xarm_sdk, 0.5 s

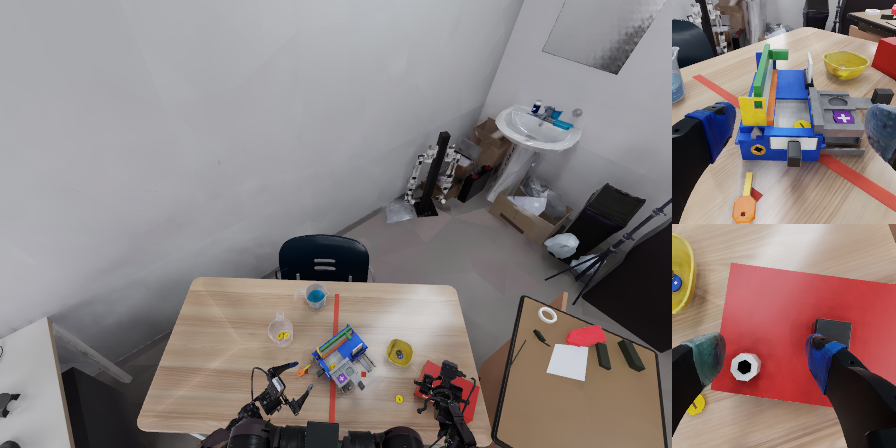R 251 -351 123, 61 -19 -77, -30 -95 -1, 50. L 240 96 149, 66 -75 -1, -75 -66 0, 80. Camera -66 -15 1238, 67 3 -74, 5 -100 1
right.set_servo_cartesian([251.3, -351.3, 122.5, -179.2, -39.9, -18.3])
right.set_gripper_position(468)
left.set_servo_cartesian([239.7, 96.2, 148.7, 172.7, -89.3, -41.2])
left.set_gripper_position(748)

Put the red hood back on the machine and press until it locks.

right.set_servo_cartesian([232.6, -390.5, 119.9, -179.9, -40.2, -25.4])
right.set_gripper_position(465)
left.set_servo_cartesian([239.7, 96.1, 148.7, 175.5, -89.1, -44.2])
